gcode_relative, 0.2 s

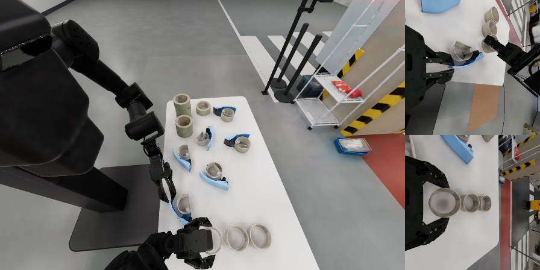R 450 -297 41, 65 1 -76, 1 -100 0, 82. L 273 -139 32, 18 -67 -72, -97 -26 0, 11. Camera 403 -301 717, 5 60 -80, 100 -7 0

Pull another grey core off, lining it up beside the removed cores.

T1 G91 G1 X0.6 Y-0.8 Z-0.4 A0.0 B0.0 C0.0 S41.0
T2 G91 G1 X-2.1 Y6.5 Z6.1 A0.0 B0.0 C0.0 S11.2
